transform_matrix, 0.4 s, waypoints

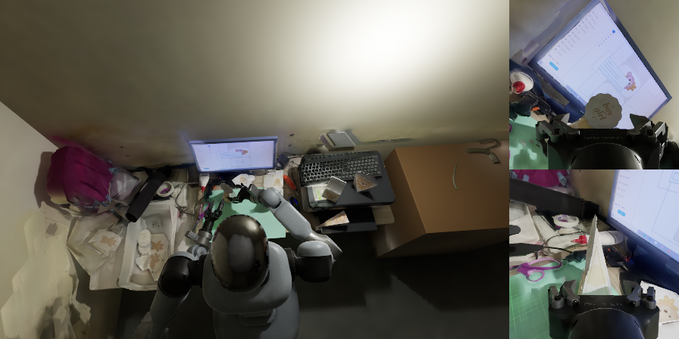R 473 88 73, 43 71 -56, 86 -52 0, 75. L 403 146 146, 94 -35 -1, -23 -63 74, 96. Camera -128 -37 1439, 47 -1 -88, -7 -100 -2
right matrix: 0.291 0.857 0.426 0.473 0.477 -0.516 0.711 0.088 0.829 -0.003 -0.559 0.073; gripper: 0.075
left matrix: 0.265 -0.229 0.937 0.403 0.689 -0.635 -0.350 0.146 0.675 0.738 -0.011 0.146; gripper: 0.096

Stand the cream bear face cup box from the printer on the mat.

right matrix: 0.300 0.845 0.442 0.446 0.466 -0.535 0.705 0.050 0.833 -0.006 -0.554 0.103
left matrix: 0.261 -0.231 0.937 0.384 0.685 -0.640 -0.349 0.169 0.680 0.733 -0.009 0.152
